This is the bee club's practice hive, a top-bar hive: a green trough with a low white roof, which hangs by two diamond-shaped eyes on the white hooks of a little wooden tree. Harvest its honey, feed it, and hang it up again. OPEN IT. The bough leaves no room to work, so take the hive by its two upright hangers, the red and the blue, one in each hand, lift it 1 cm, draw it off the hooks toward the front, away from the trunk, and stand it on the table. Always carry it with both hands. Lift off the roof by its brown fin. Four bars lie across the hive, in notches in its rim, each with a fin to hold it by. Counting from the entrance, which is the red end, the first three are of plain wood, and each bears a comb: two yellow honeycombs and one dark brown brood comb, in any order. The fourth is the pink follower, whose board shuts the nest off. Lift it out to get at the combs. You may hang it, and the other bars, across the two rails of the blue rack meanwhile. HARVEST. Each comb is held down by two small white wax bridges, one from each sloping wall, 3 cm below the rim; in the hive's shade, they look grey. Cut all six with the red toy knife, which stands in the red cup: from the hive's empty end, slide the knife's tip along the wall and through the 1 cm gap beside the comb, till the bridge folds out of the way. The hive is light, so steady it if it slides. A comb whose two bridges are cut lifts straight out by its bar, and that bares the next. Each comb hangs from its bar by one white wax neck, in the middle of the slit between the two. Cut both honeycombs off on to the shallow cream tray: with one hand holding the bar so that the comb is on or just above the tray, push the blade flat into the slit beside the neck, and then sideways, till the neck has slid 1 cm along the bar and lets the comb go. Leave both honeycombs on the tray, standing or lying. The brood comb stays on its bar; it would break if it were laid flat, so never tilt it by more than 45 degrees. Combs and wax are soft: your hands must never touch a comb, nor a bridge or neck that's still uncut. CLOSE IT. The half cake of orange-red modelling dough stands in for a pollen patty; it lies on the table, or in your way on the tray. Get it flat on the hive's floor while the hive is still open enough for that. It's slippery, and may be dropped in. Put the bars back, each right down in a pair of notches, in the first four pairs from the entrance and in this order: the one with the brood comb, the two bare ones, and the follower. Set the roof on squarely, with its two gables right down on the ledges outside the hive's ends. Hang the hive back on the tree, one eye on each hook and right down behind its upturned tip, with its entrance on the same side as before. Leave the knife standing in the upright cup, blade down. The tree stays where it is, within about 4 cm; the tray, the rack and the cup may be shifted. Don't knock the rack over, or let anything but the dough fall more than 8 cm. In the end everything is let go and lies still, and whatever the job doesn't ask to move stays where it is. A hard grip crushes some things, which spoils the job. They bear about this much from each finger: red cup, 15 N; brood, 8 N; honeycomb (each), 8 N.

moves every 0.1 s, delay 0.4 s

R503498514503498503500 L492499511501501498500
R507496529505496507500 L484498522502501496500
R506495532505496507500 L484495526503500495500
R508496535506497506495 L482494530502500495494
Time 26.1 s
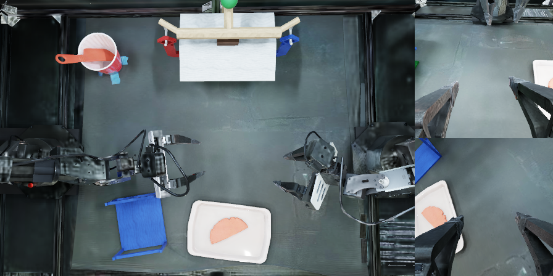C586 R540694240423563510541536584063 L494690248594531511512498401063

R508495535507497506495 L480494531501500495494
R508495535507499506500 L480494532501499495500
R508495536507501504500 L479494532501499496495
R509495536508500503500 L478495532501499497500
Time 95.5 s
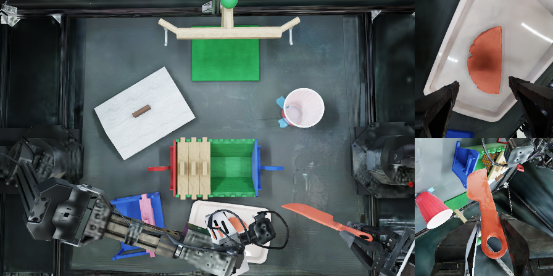C586 R566664213427558536432437464021 L508715199506600502543500410063

L503491499
L502492500
L501494500
L501495499
L501497500
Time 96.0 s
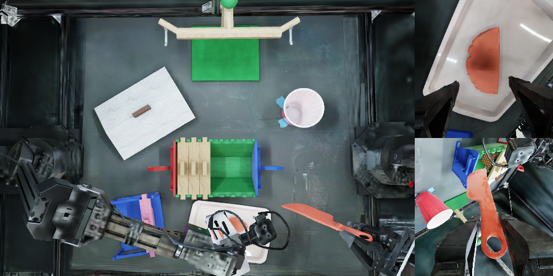C586 R566664213427558536432437464021 L509714199507600502543499410063

hold
hold
hold
hold
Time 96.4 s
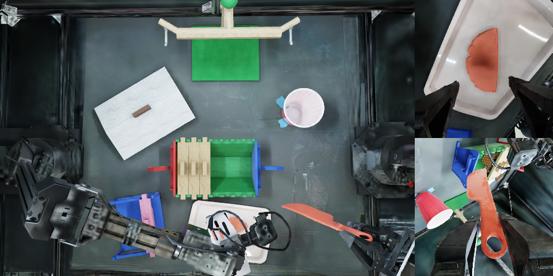C586 R566664213427558536432437464021 L509712199508600502543498410063

L501511501500501500500
L503518501
L502522502500502501500
L498527503501502503500
L496528503501502503500
L495528503501501503500
L495523502501501503500
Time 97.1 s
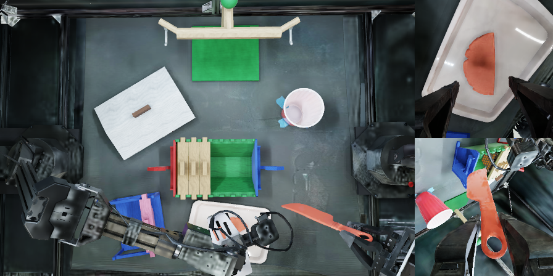C586 R566664213427558536432437464021 L511713199511599500542495410063

L494522502501501503500
L494522502501501503500
L494524502501501504500
L494523503502501504500
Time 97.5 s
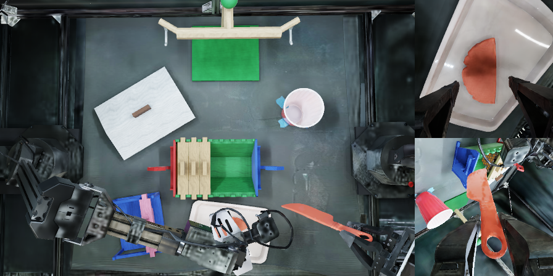C586 R566664213427558536432437464021 L512717199511599500542495409063

L494522503502501503500
L494518502501501503500
L494516502501501503500
L494515502501501503500
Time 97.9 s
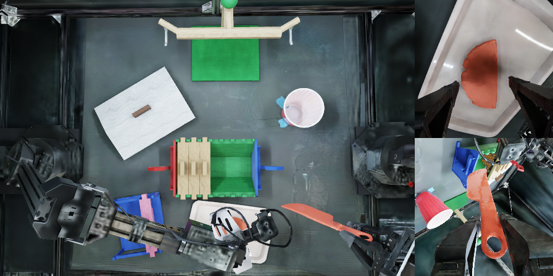C586 R566664213427558536432437464021 L511720199511599500542495409063

L494515503502501503500
L493514502501501503500
L493514502501501503500
L495511502501501503500
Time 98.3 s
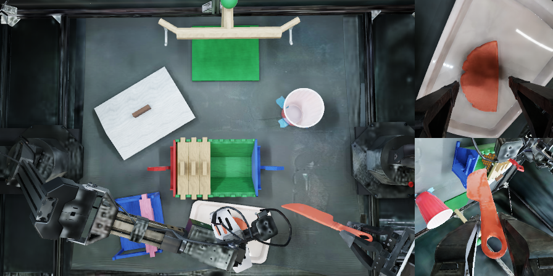C586 R566664213427558536432437464021 L512721199511599500542495409063

L497507500
L498506501
L498505500
L498504500501500501460
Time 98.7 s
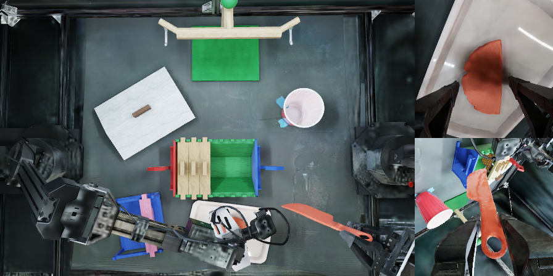C586 R566664213427558536432437464021 L511723200510600500541496409063

L499504500501500501460
L499504497500500501460
L499505497500500501460
L499504497500500500460
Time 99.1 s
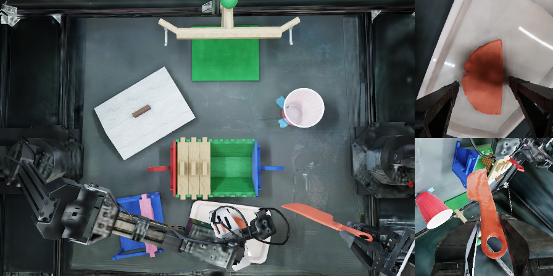C586 R566664213427558536432437464021 L510723200509600501541497409056

L499505498500500500460
L499489497
L499473497
L500455502500502499490
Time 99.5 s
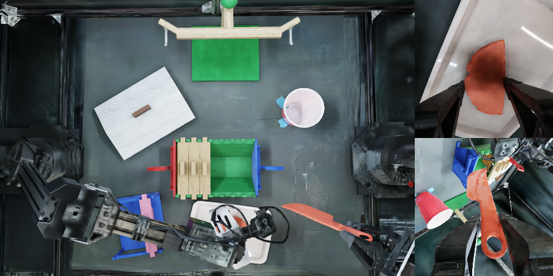C586 R566664213427558536432437464021 L510724201508600501541498409046

L504438506499503496490
L507430514499506492490
L508432524500507489490
L509440536501509487490
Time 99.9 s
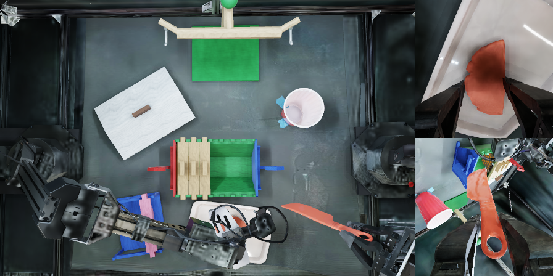C586 R566664213427558536432437464021 L509720201505600502541500409046

L507450544502511486490
L507465546502512486490
L507475545502511487490
L505484534501508489490
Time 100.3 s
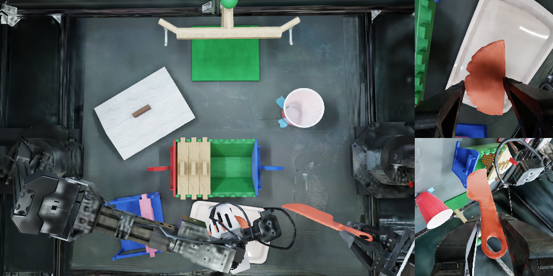C586 R566664213427558536432437464021 L510703207513599502533497406046

L504486532501508489490
L504488529501509490490
L504487528501508490490
L503489522501505493490
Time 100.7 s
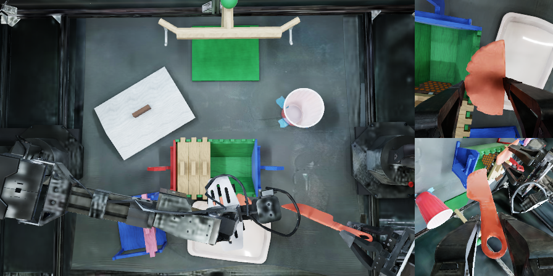C586 R566664213427558536432437464021 L512693222527596502519496402046

L503494516500504494490
L503496511500504494490
L503497511500503494490
L502496509500503495490
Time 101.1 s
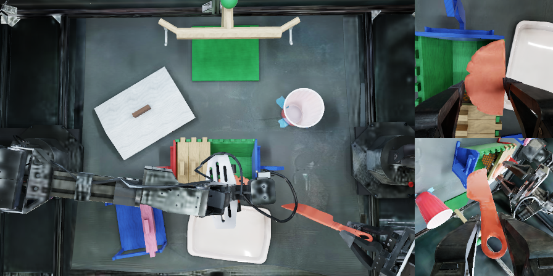C586 R566664213427558536432437464021 L513691233536593500508497400046

L502495508500502496490
L502495508500502496490
L502495507500502496490
L502496508500502496490
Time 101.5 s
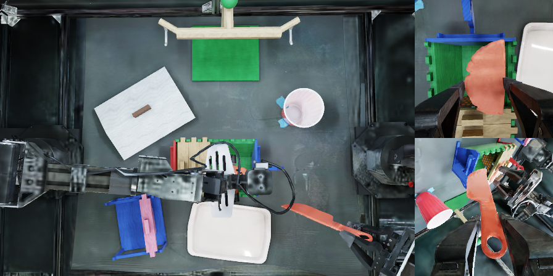C586 R566664213427558536432437464021 L513692238540592500503498400046

L502495505500502496490
L502494502499501497490
L502494500
L501493499
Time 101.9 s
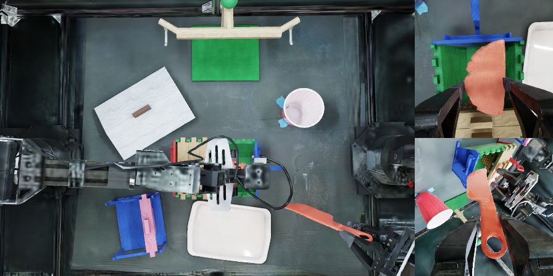C586 R566664213427558536432437464021 L514693241543590499500499400046

L501493500
L501493500
L501496500
L501497500
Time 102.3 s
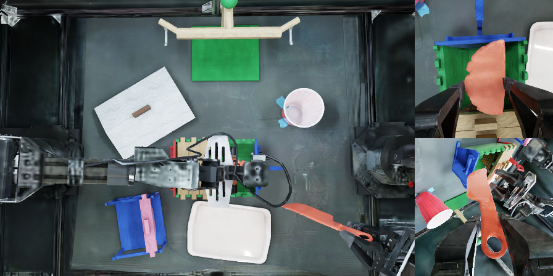C586 R566664213427558536432437464021 L514694241543590498499498400046

hold
hold
hold
hold
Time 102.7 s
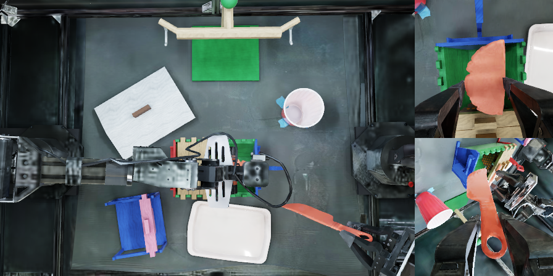C586 R566664213427558536432437464021 L514692241545590498499498400046

L501509500
L501520500
L500526500
L498532500501499501490
L497532501
L496531500
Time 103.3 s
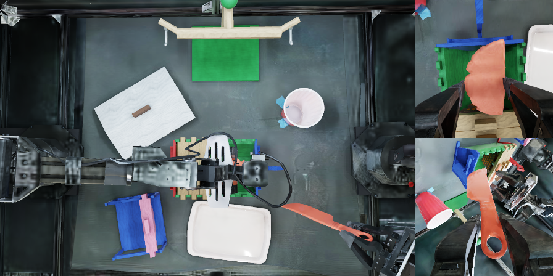C586 R566664213427558536432437464021 L514693241546589498499498400046

L496529499
L496529498
L497527498
L497527499
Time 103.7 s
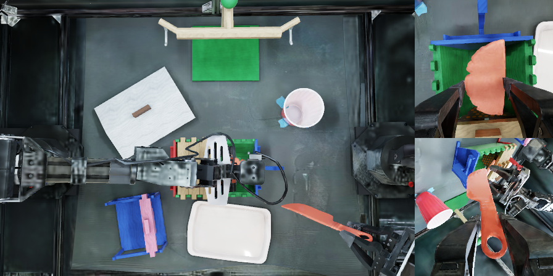C586 R566664213427558536432437464021 L514701242547588499499499400046

L498521499
L498513498
L498510498
L498509498
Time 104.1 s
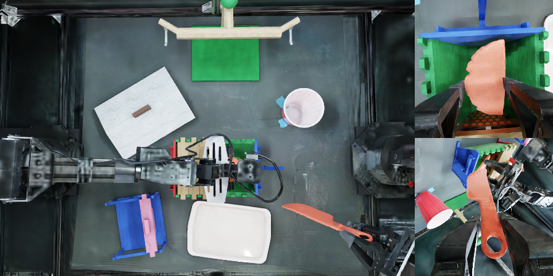C586 R566664213427558536432437464021 L513708242547588499500499400046

L498509498500500502514
L498508498499500502512
L499506499500500501510
L499504498
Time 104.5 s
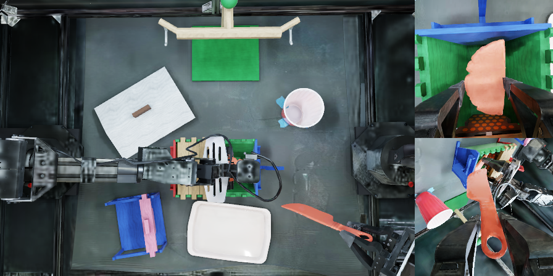C586 R566664213427558536432437464021 L513710242547588499500499400046

hold
hold
hold
hold
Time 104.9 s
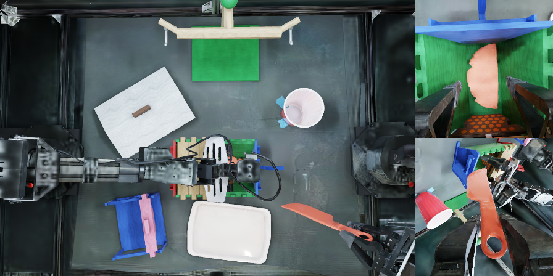C586 R566664213427558536432437464021 L513711242546589499500499400056

R491503501 L500485499
R482506503 L500470499
R477509505 L501455499
R476509506 L504446499
R480508505 L504450499499500497500
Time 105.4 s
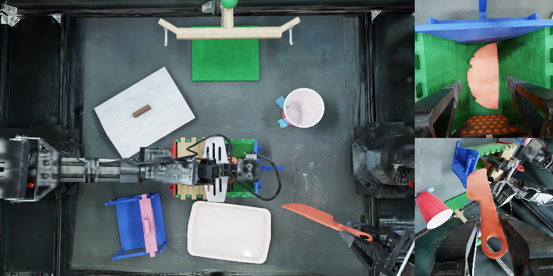C586 R566664212427558536432436464021 L512712242544590499500499400056

R479509505 L492459499
R479508505 L483465499
R480508505 L479471500
R486506504 L483481500500501500500
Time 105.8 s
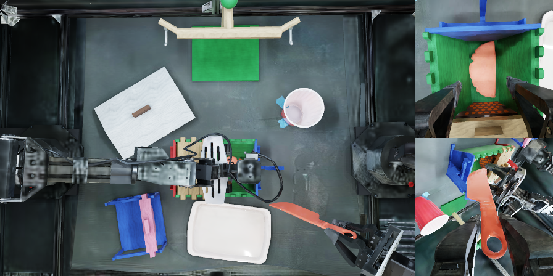C586 R559667213427558536432436464021 L511702242543590499501499400056

R489505504 L484490499501501500493
R490505503 L485496499500501500493
R490505504 L486497499500501500495
R491504504 L489497500
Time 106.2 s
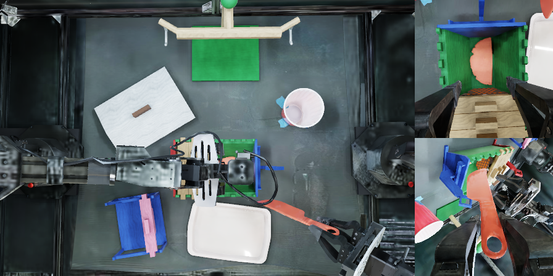C586 R551669214427558536432436464021 L506691242544590499501498400056

R493503503 L490498499
R494502503 L491497499
R494502503 L492497499
R494503502 L493496499
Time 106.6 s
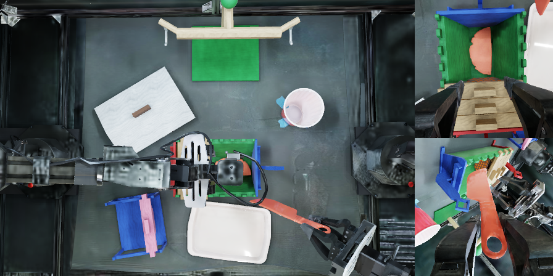C586 R549671215427558536432436464021 L501691242543590499501498400050

R495503502 L494498499
R497501502 L497496499
R498500502 L499497499
L500496499
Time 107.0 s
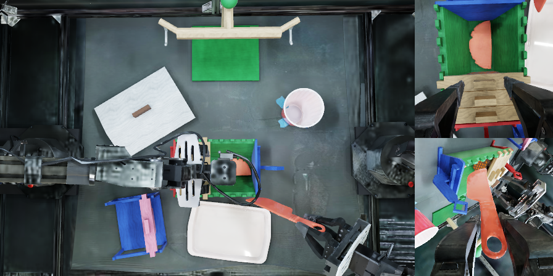C586 R546671215427558536432436464021 L498692242543590498500498400050

L500497500
L500497499
L500498499
hold
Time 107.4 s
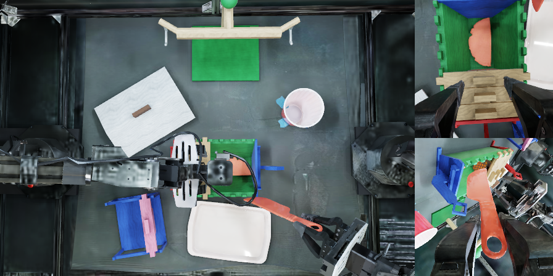C586 R545672215427558536432437464021 L496691242543590498500498400050

hold
hold
hold
R492509506500500502490 L500506500
R483517511500500504490 L500512500
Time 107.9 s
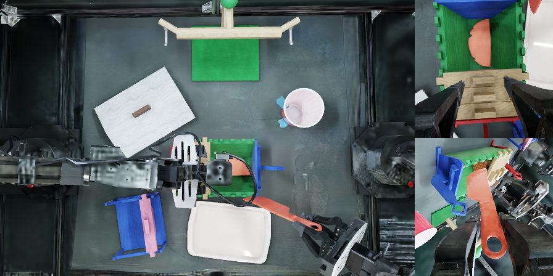C586 R545672216427558536432437463021 L496691242544590498500498400050

R478522514500500504490 L500515500
R480520512500500504490 L500515499
R484518509 L500513499
R487515506500499502490 L499512499
R492509504 L499510500
R494508503 L500509500
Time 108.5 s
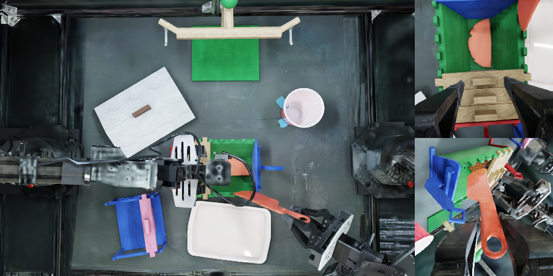C586 R540677219424554536435434463021 L497693242545589498500498400050

R495508503 L499510500
R494508503 L499511500
R495508503 L499510500
R495508503 L499510500
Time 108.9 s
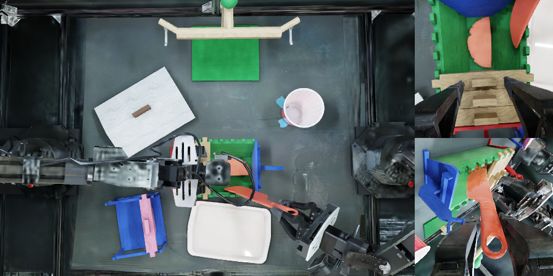C586 R535681221423552535437432463021 L497695241545589498500498400050

R495508503 L500509500
R495507502 L500509500
R497504501 L499508500
R499503500 L500506500
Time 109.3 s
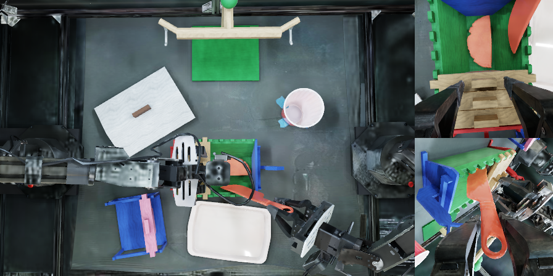C586 R533684222422552535437432462021 L496697241545589498499498400050

R500502500 L500505500
L499505500
L500505500
L499504500
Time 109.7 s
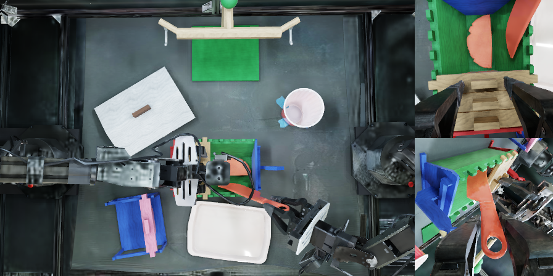C586 R532685223422552535437432462021 L496698241545589498500498400050

L500503500500500501460
L500501500500500501460
L500500500500500500464
L500500500500500500467
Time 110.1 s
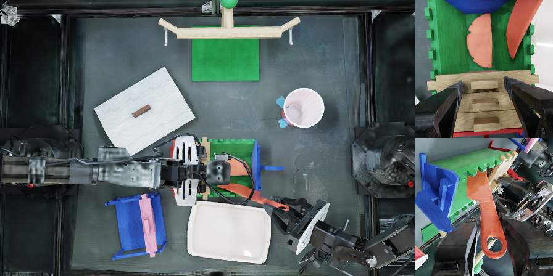C586 R531685223423552535437432462021 L496699241544590498500498400050

L500500500500500500467
L500500500500500500467
hold
hold
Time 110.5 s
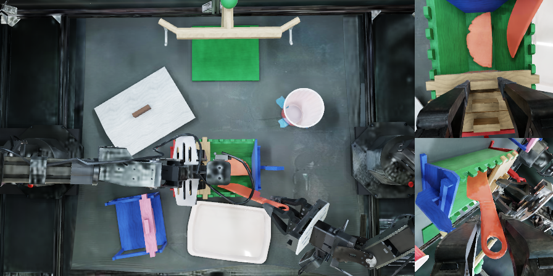C586 R532685223423553535437432463021 L496700241544590498500498400033

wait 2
R499502501
R498505502501499500490
R497505502
R496505502501498499490
R497506503500497499490
R497505503
R497505502500498499490
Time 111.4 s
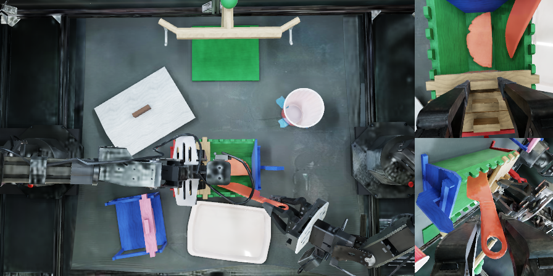C586 R531687223423552535437432462021 L496700241544590498500498400033

R496505503501498500490
R497505503
R495505502
R493504501500498500490
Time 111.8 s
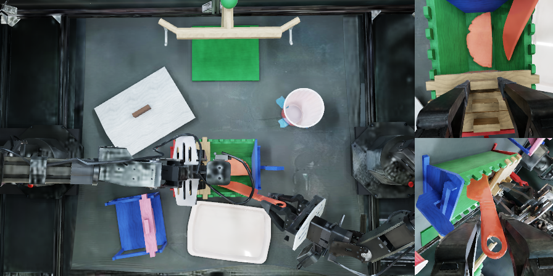C586 R530688224422553533437433460021 L496700241544590498500498400033

R494503501
R494502501
R493501500
R493500499
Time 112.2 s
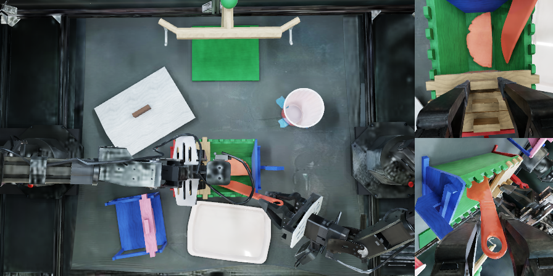C586 R529690225422553532438433459021 L496700241544590498500498400033

R492498498
R490497497
R491496497
R490496497499500502490
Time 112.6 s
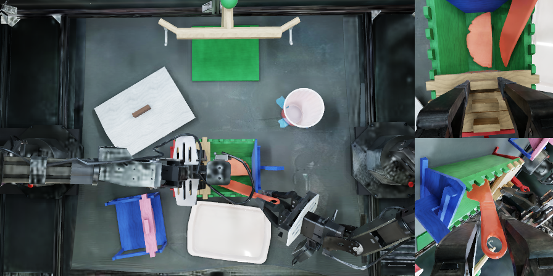C586 R527692226422553532438434458021 L496700241544590498500498400033

R489496496
R491497496
R490496497
R489496497499499502490
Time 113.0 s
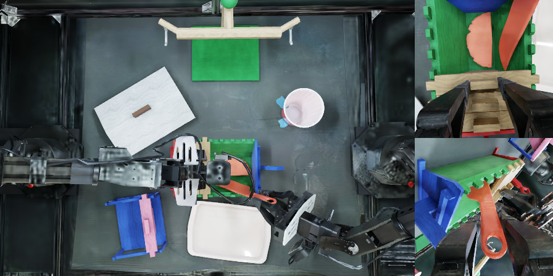C586 R526692225422553532438434458021 L496700241544590498500498400033

R490496497
R490495496
R489496496
R489495495499499503490
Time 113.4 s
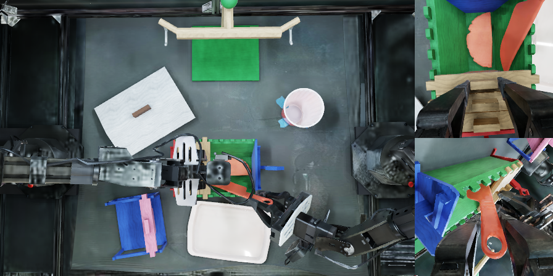C586 R524692225422553532438434458021 L496700241544590498500498400033

R488495495499499503490
R488495494499499503490
R489495495499499503490
R492494495499499502490
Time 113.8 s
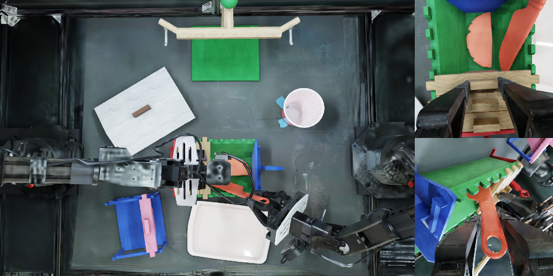C586 R521693225422553532438434458021 L496700241544590498500498400033

R494494495
R495494495
R496494495
R496495496
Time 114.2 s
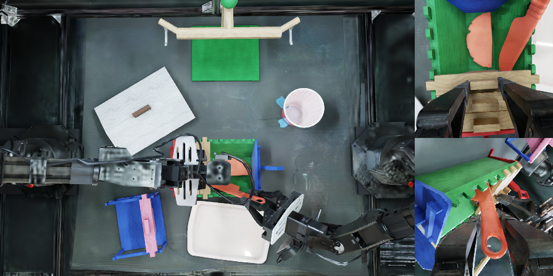C586 R519694225421552533439433458021 L496700241544590498500498400033

R497496495
R498497497
R499498497
hold
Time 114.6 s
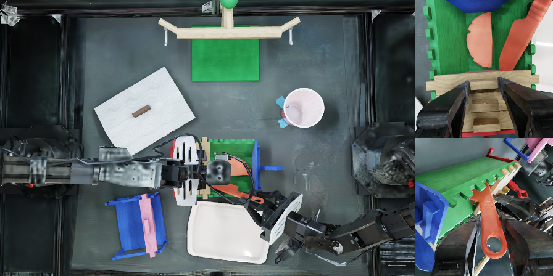C586 R519693225421552533439433458021 L496700241544590498500498400033

hold
hold
hold
hold
